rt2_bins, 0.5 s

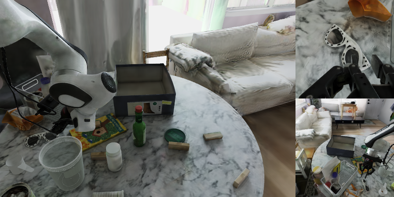R 486 87 45, -28 66 -70, 93 37 -2, 30. Camera 243 -503 576, 68 45 -58, 57 -82 2

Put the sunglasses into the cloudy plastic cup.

0 127 131 126 127 129 128 168
